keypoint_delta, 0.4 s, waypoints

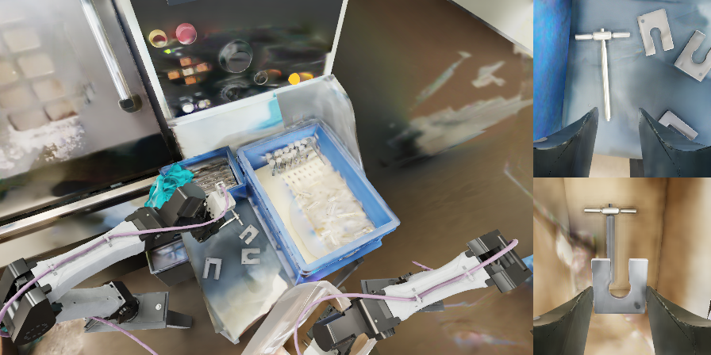R 165 920 13, -30 91 -27, -71 -3 70, 50. L -157 855 291, 52 78 34, 52 2 -85, 37. Camera 1068, 0 89 46, 100 0 0

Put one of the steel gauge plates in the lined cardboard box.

R504549501480505541542509483 L501527522497498511496501499
